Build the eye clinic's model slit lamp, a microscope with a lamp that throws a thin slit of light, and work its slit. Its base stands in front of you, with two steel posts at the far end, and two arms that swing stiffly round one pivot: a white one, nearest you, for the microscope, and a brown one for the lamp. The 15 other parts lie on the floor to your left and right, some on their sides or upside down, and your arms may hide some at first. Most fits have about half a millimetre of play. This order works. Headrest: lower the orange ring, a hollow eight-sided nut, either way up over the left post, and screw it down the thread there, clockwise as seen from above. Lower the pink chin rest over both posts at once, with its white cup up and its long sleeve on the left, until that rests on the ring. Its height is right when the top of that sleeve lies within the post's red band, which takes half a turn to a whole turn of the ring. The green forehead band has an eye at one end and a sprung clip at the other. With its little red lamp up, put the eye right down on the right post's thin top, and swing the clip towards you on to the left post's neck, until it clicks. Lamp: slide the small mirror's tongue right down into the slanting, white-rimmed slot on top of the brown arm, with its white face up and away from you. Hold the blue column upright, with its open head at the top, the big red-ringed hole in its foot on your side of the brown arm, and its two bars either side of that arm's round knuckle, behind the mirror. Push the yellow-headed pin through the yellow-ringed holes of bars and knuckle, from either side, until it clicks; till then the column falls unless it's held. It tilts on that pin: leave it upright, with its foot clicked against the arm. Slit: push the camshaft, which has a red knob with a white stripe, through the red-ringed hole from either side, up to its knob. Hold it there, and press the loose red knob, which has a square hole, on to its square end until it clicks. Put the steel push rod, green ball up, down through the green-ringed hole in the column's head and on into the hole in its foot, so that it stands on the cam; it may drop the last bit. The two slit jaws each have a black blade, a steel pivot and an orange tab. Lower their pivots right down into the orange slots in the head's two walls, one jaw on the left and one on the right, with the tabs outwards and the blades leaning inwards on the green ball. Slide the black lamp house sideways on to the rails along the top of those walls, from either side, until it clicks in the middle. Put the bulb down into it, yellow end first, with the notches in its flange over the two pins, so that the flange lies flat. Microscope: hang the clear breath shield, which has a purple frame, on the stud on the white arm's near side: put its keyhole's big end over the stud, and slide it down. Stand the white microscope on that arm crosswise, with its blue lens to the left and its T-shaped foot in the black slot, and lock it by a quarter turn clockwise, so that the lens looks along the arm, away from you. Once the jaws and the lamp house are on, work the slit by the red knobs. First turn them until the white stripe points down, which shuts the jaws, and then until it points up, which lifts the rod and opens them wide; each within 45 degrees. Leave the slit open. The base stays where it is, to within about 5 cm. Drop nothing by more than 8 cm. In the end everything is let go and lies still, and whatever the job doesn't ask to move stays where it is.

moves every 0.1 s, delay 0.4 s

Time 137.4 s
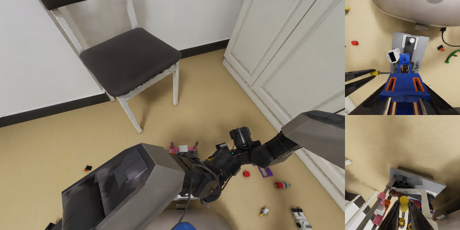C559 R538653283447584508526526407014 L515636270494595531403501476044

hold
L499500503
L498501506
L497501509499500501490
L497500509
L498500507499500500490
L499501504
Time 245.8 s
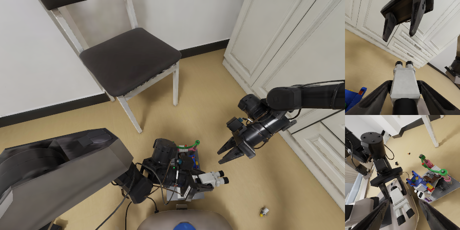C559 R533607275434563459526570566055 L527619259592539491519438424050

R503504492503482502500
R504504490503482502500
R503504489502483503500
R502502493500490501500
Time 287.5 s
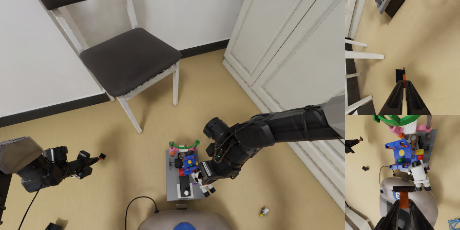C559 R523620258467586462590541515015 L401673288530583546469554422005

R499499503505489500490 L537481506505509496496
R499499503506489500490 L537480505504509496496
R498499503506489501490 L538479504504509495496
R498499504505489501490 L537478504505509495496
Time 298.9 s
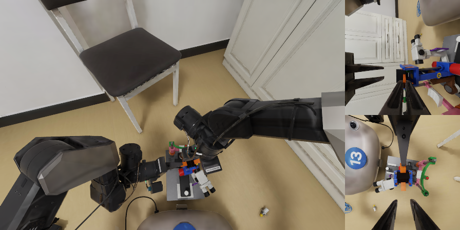C559 R521615278506600502476499597024 L505626274592531523470595492004

L500505500
L500504499
L500505499
L500507500
L500508500
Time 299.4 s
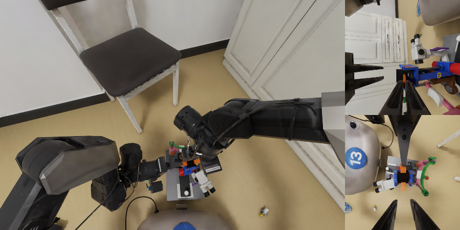C559 R521615278506600502476499597024 L505627274592531523470595493004

L500508500
L500508499
L499507500
L499504499
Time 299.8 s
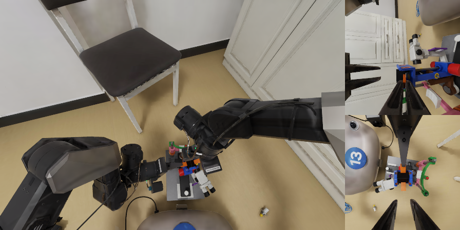C559 R521615278506600502476499597024 L505629274592531522470595492004

L499502500
L500502499
hold
hold
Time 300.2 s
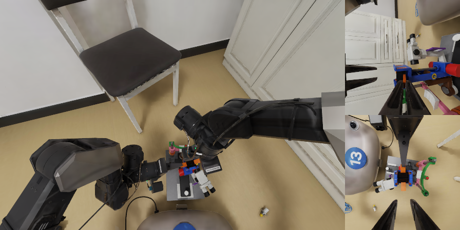C559 R521615278506600502476499597024 L505631274593530522470595493004

hold
L500501500500499500516
L499501500500499500516
L492496498500500499512
L485489499
L480499503498497502500
L481508508495494503500
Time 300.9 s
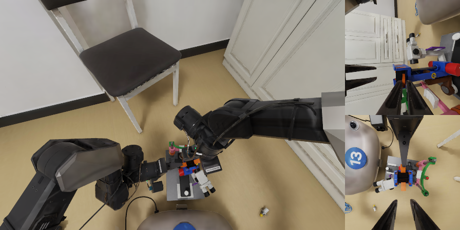C559 R521615278506600502476499597024 L505632274592531523470595493013

L481515508493494504500
L481518506492494504500
L476520508491492505525
L471521509490490505525
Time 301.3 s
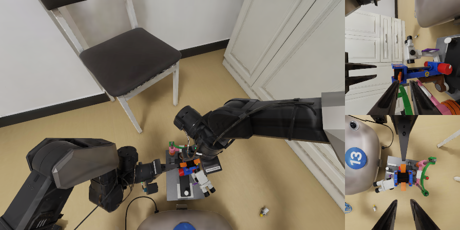C559 R521615278506600502476499597024 L500633273592532524469595490019

L474517508491492504514
L474517507492492504526
L471518507491490504524
L474517505492491504513
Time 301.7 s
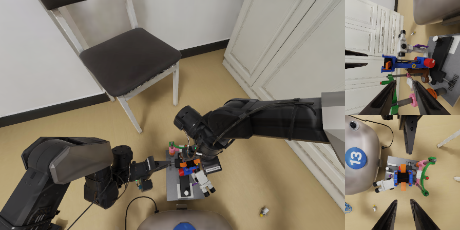C559 R521615278506600502476499597024 L492639276587541528465591477037

L472517504492491504510
L470517504490490504509
L473515504492491503505
L472514504492491503500
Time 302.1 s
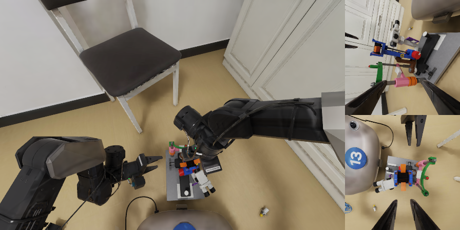C559 R521615278506600502476499597024 L481646279580549533464585462067

L469516502491490504500
L472513502493491503500
L472512501493490503500
L469514500491489503500
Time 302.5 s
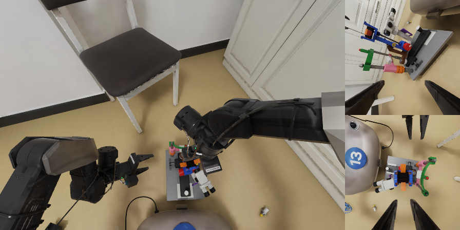C559 R521615278506600502476499597024 L471652280574557536465578448076

L472512499492491503500
L471512499492490503500
L468513498491489503500
L472511498493491503500
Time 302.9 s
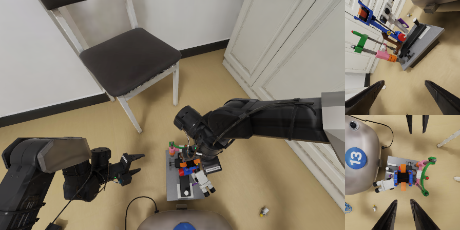C559 R521615278506600502476499597024 L460658280566565538469570435076

L471511496493490503500
L468511495492488503500
L473509495493490502500
L471509494493490502500
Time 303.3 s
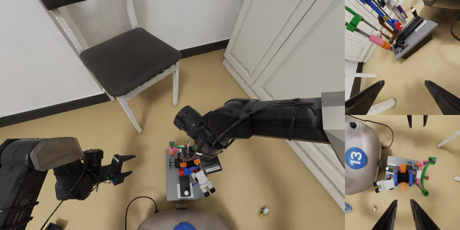C559 R521615278506600502476499597024 L448663279558572538476560424076

L468510493492488503500
L473508494494490503500
L473507492494489502500
L469509490492487502500
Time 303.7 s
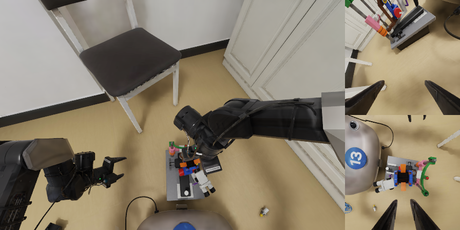C559 R521615278506600502476499597024 L437667277550578538485551415076

L474508491493490502500
L473506490494490502500
L469506488493487502500
L475506490494489502500
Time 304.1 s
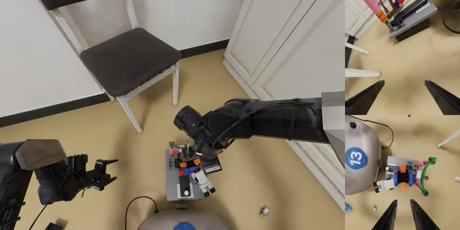C559 R521615278506600502476499597024 L426671274541583537496542409076

L473506488494489502500
L471506486493487502500
L476504488494490502500
L475504486494489502500
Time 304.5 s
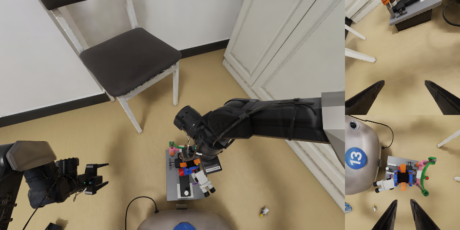C559 R521615278506600502476499597024 L415673270533588534509533406076

L471504484493487502500
L477503487495490502500
L476502486495489502500
L473503482493486502500
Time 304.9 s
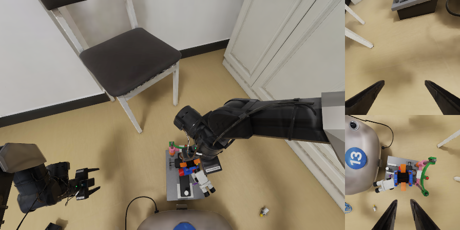C559 R521615278506600502476499597024 L406676265526591531522525406076

L479503485495489502500
L477502484495489502500
L475502479493486502500
L480501484495489501500
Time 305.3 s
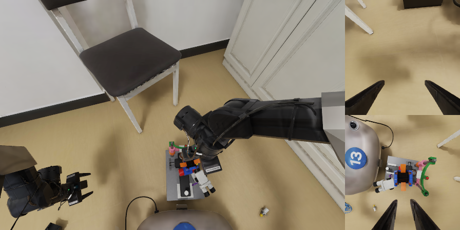C559 R521615278506600502476499597024 L396677259519595526536518409076

L479500483496489501500
L476500478494486502500
L482501483495489502500
L482500482495488502500
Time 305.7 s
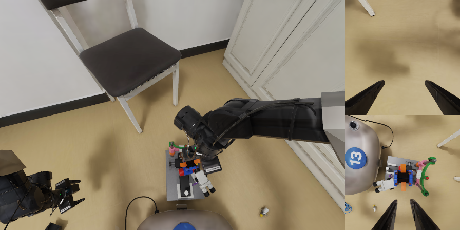C559 R521615278506600502476499597024 L387678252513597521550512414076

L479500478494486502500
L483500482496490501500
L482499480496488501500
L481499475494485502500
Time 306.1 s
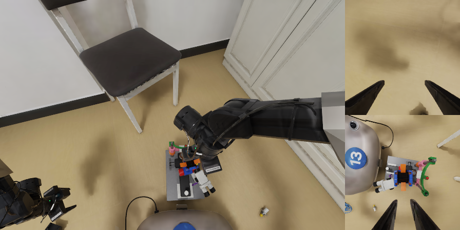C559 R521615278506600502476499597024 L380678244508599515563507423076

L486499482496490502500
L485499480496489501500
L483498474494485502500
L480498467493482503500
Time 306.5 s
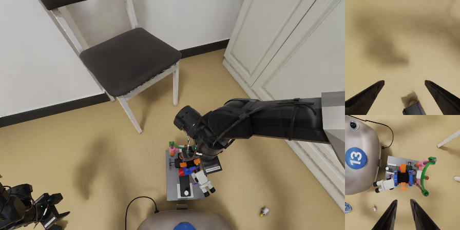C559 R521615278506600502476499597024 L373678236504600509575503434076

L481498467494482502500
L489499480496489501500
L490500482497490501500
L491500482497489501500
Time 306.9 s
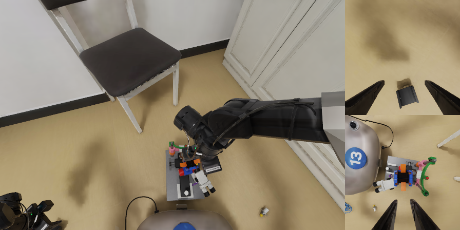C559 R521615278506600502476499597024 L367678227500600502585501448076

L491500479496489501500
L493500486497493501500
L496505493499496501500
L498509496500497501500
